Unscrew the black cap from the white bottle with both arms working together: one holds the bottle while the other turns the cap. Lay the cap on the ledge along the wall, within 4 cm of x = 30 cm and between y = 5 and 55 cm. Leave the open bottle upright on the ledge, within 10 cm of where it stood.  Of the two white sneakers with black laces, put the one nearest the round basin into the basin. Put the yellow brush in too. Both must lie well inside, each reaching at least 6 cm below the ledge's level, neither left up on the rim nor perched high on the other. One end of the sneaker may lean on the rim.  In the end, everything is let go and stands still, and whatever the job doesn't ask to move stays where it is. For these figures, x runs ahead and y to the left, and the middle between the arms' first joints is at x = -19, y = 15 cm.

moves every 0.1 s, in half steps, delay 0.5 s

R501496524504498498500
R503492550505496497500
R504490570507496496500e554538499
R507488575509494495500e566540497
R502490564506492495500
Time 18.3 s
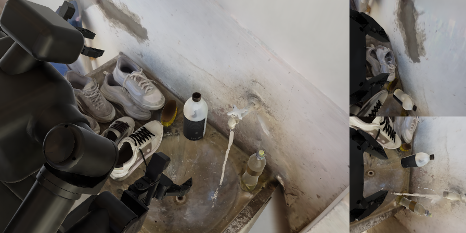C555 R505749369552558562578498437103e420678269 L428718488571560536545500411103e348706398

R503490563508494494500
R503490571509494495500e546538519
R505488572509496495500e553540520
R507488575509494495500
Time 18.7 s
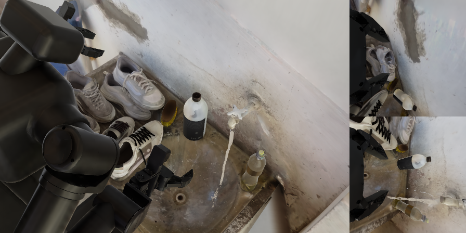C555 R506748380552554566579499439103e426683271 L428718488571560536545500411103e348706398

R504492574509494495500
R507492566509494495500
R505494545505496497500e535520516
R508496534504498495500e539516511
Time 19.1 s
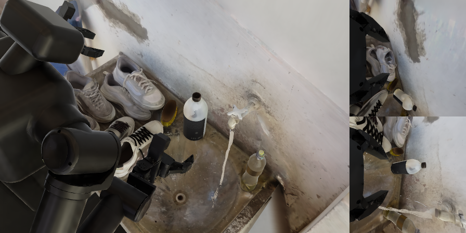C555 R507746393552549570581499441103e434690275 L428718488571560536545500411103e348706398

R508500534504496495500
R508504532505496497500
R507502526505496497500
R504502521
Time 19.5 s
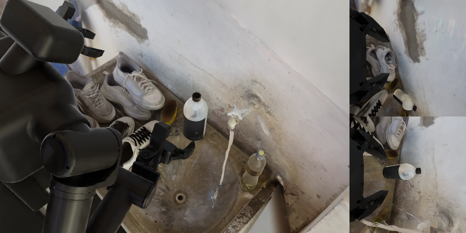C555 R508745404550544574583500444103e439696280 L428718488571560536545500411103e348706398

R505500518502498499500e523506506
R505500518e527506504
R506500515504498498500
R504500516
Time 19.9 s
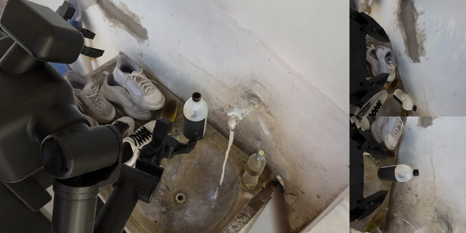C555 R509745410550540577584500446103e445699283 L428718488571560536545500411103e348706398

R502504513
R500500509
Re511500499
Re510498497
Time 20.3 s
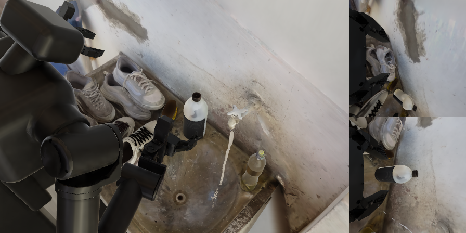C555 R511745414549538578585500447103e448700284 L428718488571560536545500411103e348706398

hold
hold
hold
R509510518
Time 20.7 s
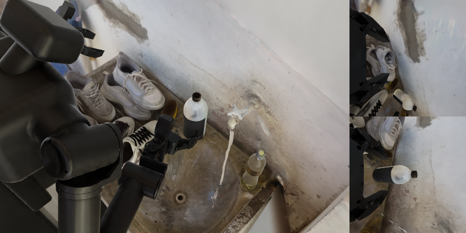C555 R511745415549538578585500447103e449701285 L428718488571560536545500411103e348706398

R520520535
R528522551
R532520553
R529518548e538516543
R525514539e539510532
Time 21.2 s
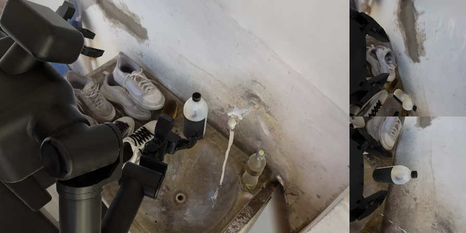C555 R511747416549538578585500447103e451702287 L428718488571560536545500411103e348706398

R518510531
R515508524
R511506521
R509506518
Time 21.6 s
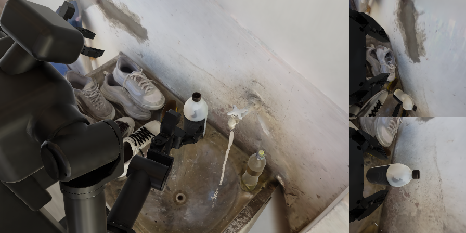C555 R517751425549538578585501447103e455706295 L428718488571560536545500411103e348706398

R507504514e525500510
R506504512e528498506
R509504513
R507504514
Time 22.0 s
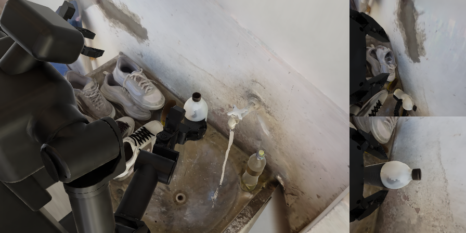C555 R520754430549538578585500447103e460707300 L428718488571560536545500411103e348706398

R505502509
R500500504
Re510498497
Re510498497
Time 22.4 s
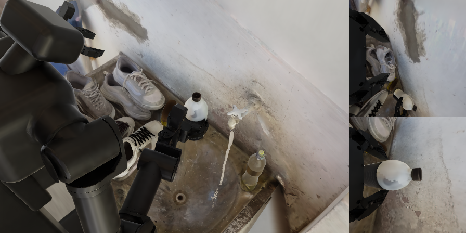C555 R521755433549538578585500447103e463708302 L428718488571560536545500411103e348706398

hold
hold
hold
R500500500501500497460
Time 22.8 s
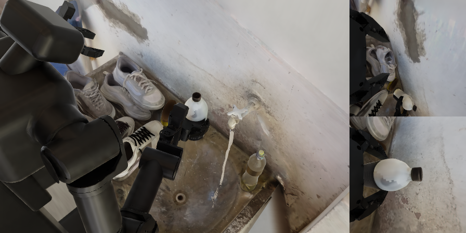C555 R522755434549538578585500447103e464708304 L428718488571560536545500411103e348706398

R500500500501500497460
R500502500500500500460
R498502501500498500460
R498502501500498500460
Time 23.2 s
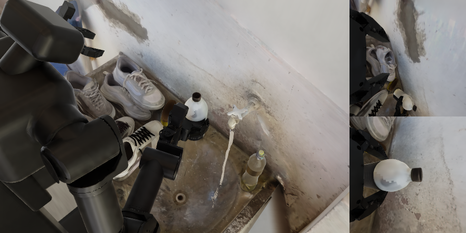C555 R522755434549538579585500447103e465708304 L428718488571560536545500411103e348706398

R498502501500500500460
R498476496
R498450492
R502452495
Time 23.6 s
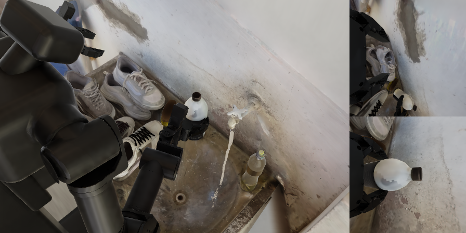C555 R523755434549537579585500447092e465708304 L428718488571560536545500411103e348706398

R510466502
R507486501
R507486501
R507486501
